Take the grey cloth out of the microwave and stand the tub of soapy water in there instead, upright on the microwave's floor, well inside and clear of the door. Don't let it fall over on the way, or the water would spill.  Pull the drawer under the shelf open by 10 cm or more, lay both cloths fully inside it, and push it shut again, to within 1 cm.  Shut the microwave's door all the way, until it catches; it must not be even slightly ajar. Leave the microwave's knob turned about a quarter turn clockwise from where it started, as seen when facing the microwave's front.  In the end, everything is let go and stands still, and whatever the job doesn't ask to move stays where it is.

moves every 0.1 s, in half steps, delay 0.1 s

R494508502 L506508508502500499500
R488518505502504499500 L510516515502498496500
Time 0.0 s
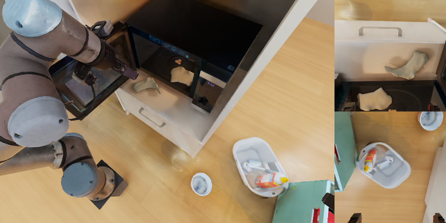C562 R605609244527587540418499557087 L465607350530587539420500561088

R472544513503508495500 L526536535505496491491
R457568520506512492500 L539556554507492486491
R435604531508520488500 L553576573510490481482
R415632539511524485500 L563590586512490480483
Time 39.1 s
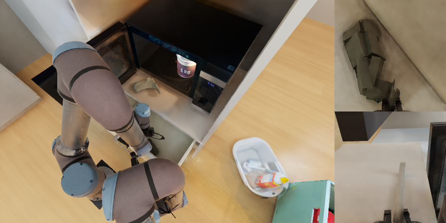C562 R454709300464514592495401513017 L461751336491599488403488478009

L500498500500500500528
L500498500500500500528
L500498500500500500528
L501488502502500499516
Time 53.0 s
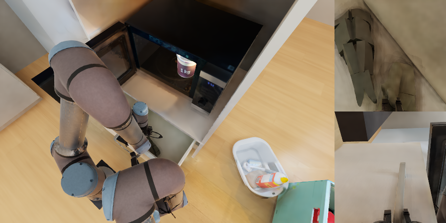C562 R454709300464514592495401513017 L458751338491599488403488478015

L501490504502500499517
L502480506503500497500
L507450512509500492500
L511424517515500487500
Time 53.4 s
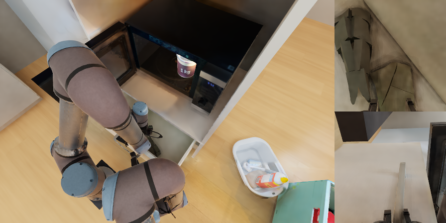C562 R454709300464514592495401513017 L459750338491599488403489477037

L514384520520500486500
L516352523523500484500
L514324517518500488500
L510306512514500491500
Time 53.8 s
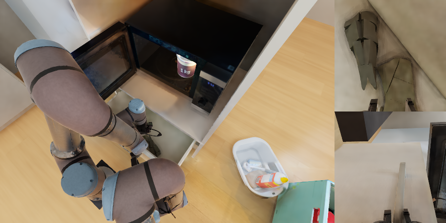C562 R454709300464514592495401513017 L460738341496600495403495477037

L505296506508500494500
L501290502
L500288500
L499290498
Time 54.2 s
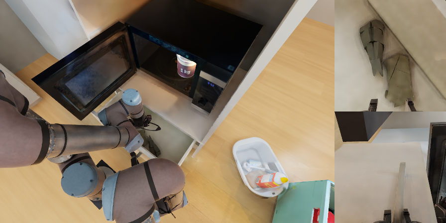C562 R454709300464514592495401513017 L461714342499600499403499477037

L497310500
L497328500
L497366500
L497398500
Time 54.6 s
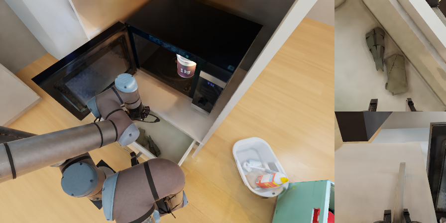C562 R454709300464514592495401513017 L461691342500600500403500477037

L499434498
L500460500
L500478500
L500490500
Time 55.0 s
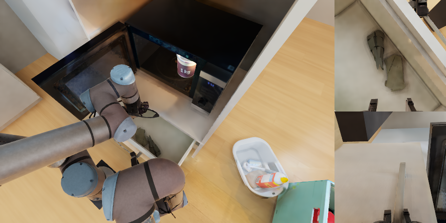C562 R454709300464514592495401513017 L461682342500600500403500477037

L500494500
hold
hold
hold
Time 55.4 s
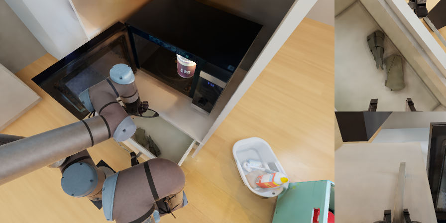C562 R454709300464514592495401513017 L461681342500600500403500477037

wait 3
R507500505 L500490500500506500500
R512500511 L500478500502510499500
R525500531 L497444497504524499495
R541500549 L496414495506536498500
R561500577 L494368492509556495490
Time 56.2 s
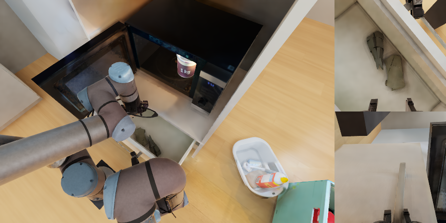C562 R455709301463514592495401513017 L461678342500600500402501481037

R574500597 L492332491511572494491
R587500612 L491302486512586493489
R593500623 L490282485515596493490
R597500627 L487272485515598493489
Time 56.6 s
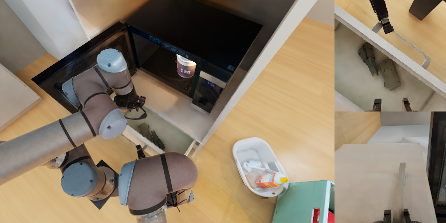C562 R462709311464514592495401513016 L460659341504600504400503509028

R598500629 L487270485515600493489
R596500626 L480280491515598493490
R596500623 L473290496514596491491
R583500608 L449312514514596489492
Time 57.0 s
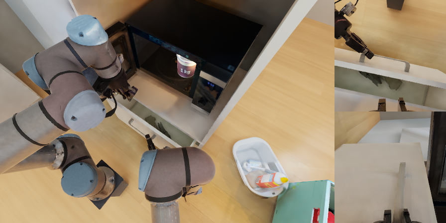C562 R473709326464514592495401513016 L459632340509599507413504548017

R573500595 L426328530514596486492
R558500574 L398364553513590484494
R547500557 L377394570514586483494
R533500540 L357426587513578481500
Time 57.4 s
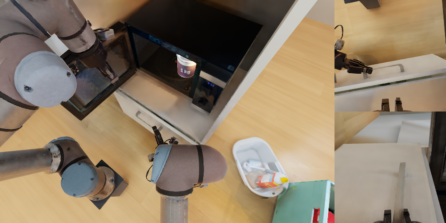C562 R482709338464514592495401513016 L451611343518598507439505579009

R526500528 L344450597510574481500
R518500519 L335468605510570481500
R513500513 L329476610509568480500
R509500508500500500523 L327482611509566480495
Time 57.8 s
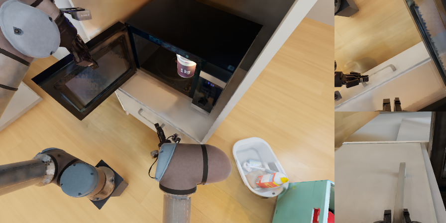C562 R484708341464514592495401513016 L434603354527596504467505594007

R507500505500500500523 L324484611508564478495
R507500505500500500523 L336490603508560481494
R505500503502500499523 L350494595508554481493
R507498496502502499521 L367514584507548484500
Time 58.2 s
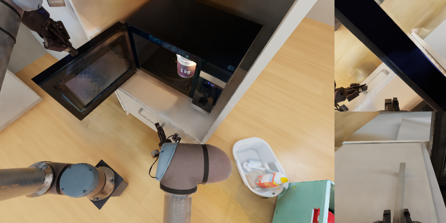C562 R485709342463514592495401513026 L414601367535594499494503600002

R508498488502500499505 L380532575506542485500
R514494470 L406562559504532489500
R522492451 L428586544502522493500
R525490436 L450602531501514494500
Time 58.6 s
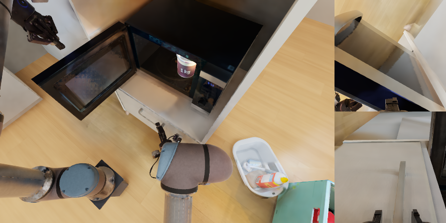C562 R486709340464514592495401513039 L399604376540591494512501599001

R528486427 L467614522500508497500
R523486437 L479602515
R519486448 L486588509
R513490466 L491560505
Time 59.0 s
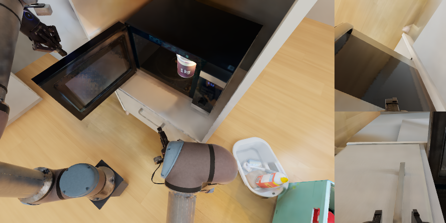C562 R489708333464514592495401513039 L394616380541591493517500599001

R509492480 L494538502
R507494489 L498522501
R503494495 L498514501
R503494497 L500508500
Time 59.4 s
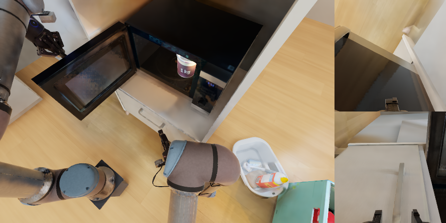C562 R490707329464514592495401513039 L394622380542591493517500599001

R502496499 L500506500
hold
hold
hold
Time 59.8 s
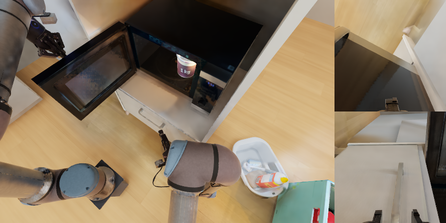C562 R491707329464514592495401513039 L394623380542591493517500599001

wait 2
R502496499501502494500 L505498496
R506490495501504489500 L511498491
R515476487506510472500 L526498478500496500500
R523462478507514458500 L542498466
R534448469511520441505 L563498448500488500500
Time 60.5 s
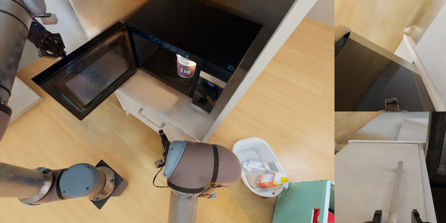C562 R491705329466515593490401512039 L395623379542591493516500599001

R542438463512524430505 L582498433500482500500
R548430458515526420507 L603498418500472500500
R551426455514528416507 L620498407502464499500
R553424454514528413507 L636498404502456499500
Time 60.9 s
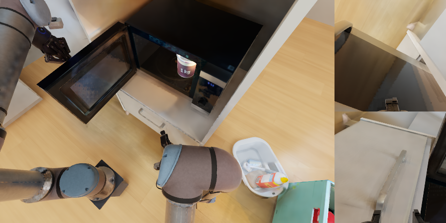C562 R496698325479517596465407509043 L404623372542591495509501600001

R553422454514528413500 L647500405502452499500
R554422458514528413505 L656500416502450499500
R555422463513526415500 L662500423500450500500
R555424473508526416500 L667500438500450500500
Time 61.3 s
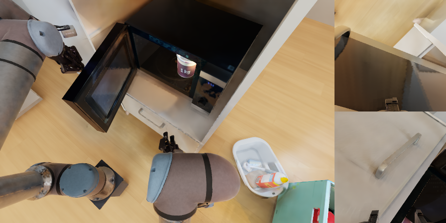C562 R503689320497515599435425509049 L421622361542591504490500599001

R556424480505526415500 L670500448500450500500
R556426490501524416500 L674500463502450499500
R556428498497524417500 L676500474502448499500
R558428507492524421500 L679498490502448499500
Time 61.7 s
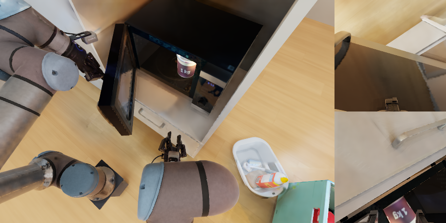C562 R509680317512510599414452515050 L441623354539591512469500595001

R558430517490524422500 L680498502502448499500
R559428524489524424505 L680498518502448499500
R560430529486522423505 L679498529502450499500
R559430531485522425506 L673498544502450499500
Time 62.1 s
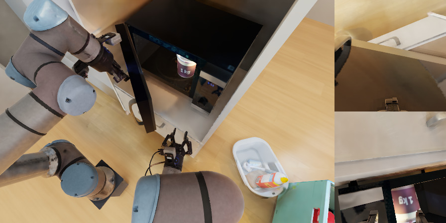C562 R517671319524508597405483525050 L463623355535591521449500586001

R559430531485522425506 L669496555502450499500
R558436535484524430505 L653496560502454499500
R559442540485524435500 L640496563502458499500
R557454547484526443500 L619496563502462499500
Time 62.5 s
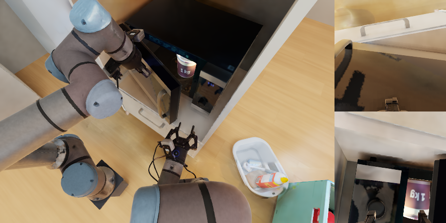C562 R524663323535504594407514534056 L482623361530591528433500574001

R553464552486526452500 L605498561502466499500
R550476557487526462500 L583498554502474499500
R545484561487526469500 L567498546502478499500
R540494561488524476500 L550498536502484499500
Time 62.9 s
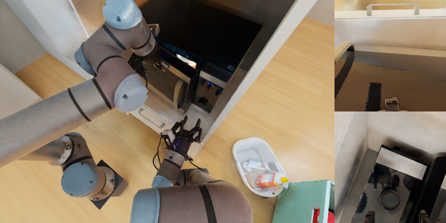C562 R530658329545501589417535542058 L495623368526591533423500563001

R535500559489522480500 L540498529502486499500
R527502548491518486500 L530498524500490500500
R521504538494514489500 L524498519500492500500
R513504525495510494500 L520496515
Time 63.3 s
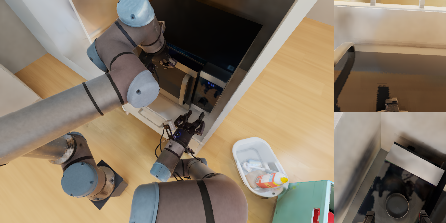C562 R535657336554500584424544548058 L500623372524591534419500558000

R507504515496506495500 L515496511
R504504507 L509498505
R501504504 L505498503
R500504503 L504498502
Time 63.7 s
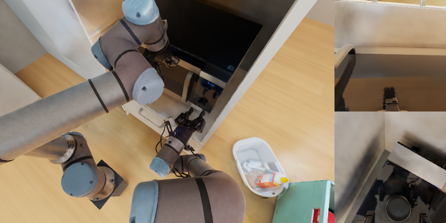C562 R536657338556500583427547550058 L502623374523591535418500557000

R500504503
R498504501
hold
hold
hold
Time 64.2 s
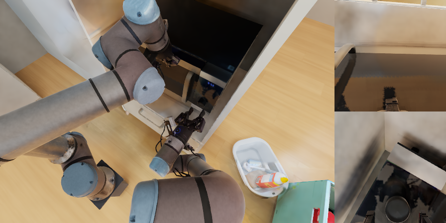C562 R536657338557500583427547550058 L502622374523591535418500557000

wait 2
R503498503 L491498489
R505500506 L482494481
R510500515 L456486459500500500514
R516502526 L434478438
R524504535500500500495 L400464435500498500525
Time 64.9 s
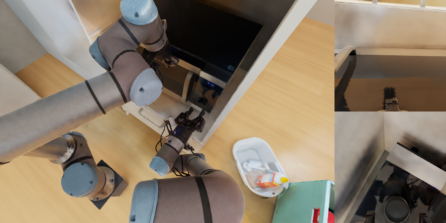C562 R536657339556500583427547550058 L500621372524591535418500557000

R528504544500500500495 L375454437500498500525
R530504546500500500494 L345440447500498500540
R530504546 L321432456500500500540
R525504537500500500495 L322432463499500498540
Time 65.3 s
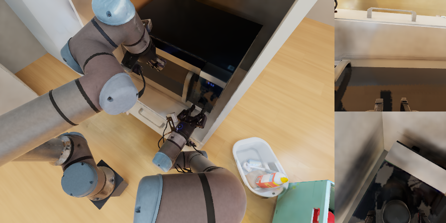C562 R539658343556500583427547550054 L487616364523591535417499556025

R519502529 L328434468499500498540
R512502518500500500489 L363448475500500500540
R507500512500500500489 L395458480500500500534
R505500506500500500482 L432472486500500500524
